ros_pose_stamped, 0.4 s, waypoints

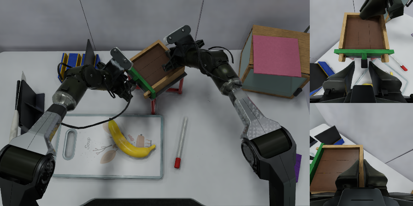R 548 -25 191, 57 48 -67, 64 -77 0, 10. L 444 107 175, 37 -43 -82, -76 -65 0, 38. Camera 5 4 999, 41 2 -91, 2 -100 -2
right_pose: {position: {x: 0.5475, y: -0.0246, z: 0.1907}, orientation: {x: -0.859, y: -0.311, z: -0.383, w: 0.138}}
right_gripper: {position: 0.0099}
left_pose: {position: {x: 0.4441, y: 0.1067, z: 0.1751}, orientation: {x: 0.867, y: -0.398, z: 0.272, w: 0.126}}
left_gripper: {position: 0.0378}

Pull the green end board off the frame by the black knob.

right_pose: {position: {x: 0.5474, y: -0.0247, z: 0.1907}, orientation: {x: -0.859, y: -0.312, z: -0.382, w: 0.138}}
right_gripper: {position: 0.0000}
left_pose: {position: {x: 0.4456, y: 0.1006, z: 0.1721}, orientation: {x: 0.866, y: -0.399, z: 0.274, w: 0.123}}
left_gripper: {position: 0.0336}
